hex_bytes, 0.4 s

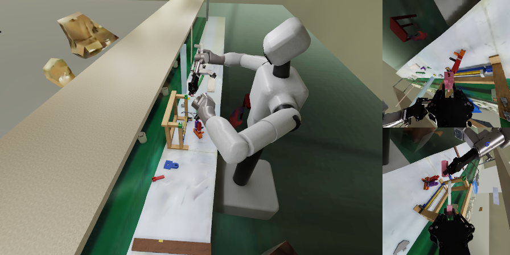R 0 660 961, -27 62 -73, -56 -72 -41, 16. L 53 714 805, -1 81 59, -64 44 -63, 22. Camera 906, 0 71 70, 100 0 0

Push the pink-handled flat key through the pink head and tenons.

7DF80A7498077D880DFFF6F27C58F455A7D5B87FFF
